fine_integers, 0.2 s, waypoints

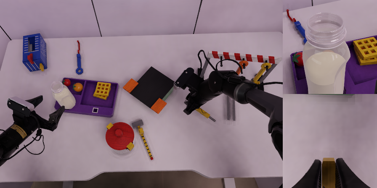R 345 -140 73, 17 26 -95, 78 -63 -3, 11. L 322 323 119, 82 -40 -41, -44 -90 0, 82. Camera -6 7 850, 44 2 -90, -1 -100 -3
34487,-14027,7257,-26621,-12654,-4086,1124,32239,32347,11864,23881,-5601,15366,8204

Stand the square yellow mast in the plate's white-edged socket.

36155,-10942,10411,-26826,-9809,-5068,0,32238,32348,11860,23884,-5591,15350,8224
